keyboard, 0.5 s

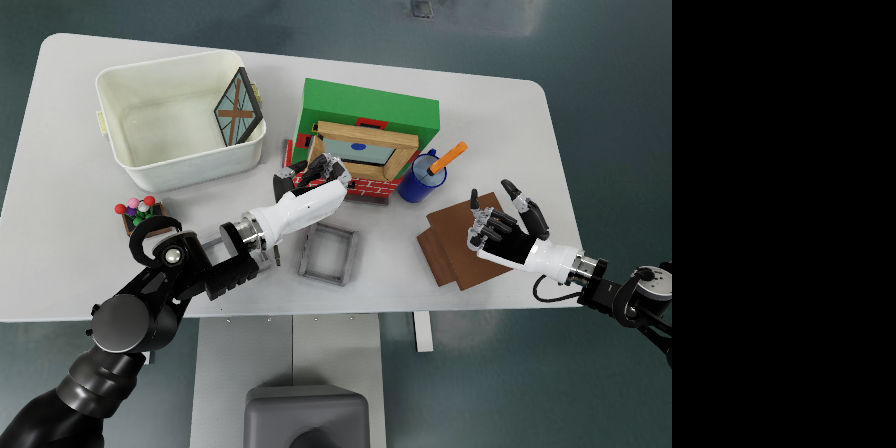R 355 524 252, -25 -19 95, -35 93 10, 49, tips -67 114 177, -73 181 191, -67 123 143, -86 121 132, -107 126 124. L 80 566 285, 7 49 87, 100 -2 -8, 18, tips 31 116 190, 33 172 200, 40 128 150, 61 130 141, 82 136 135. Camera 748, 19 93 31, 98 -20 0

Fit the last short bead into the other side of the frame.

R> z2 L> w10 x18
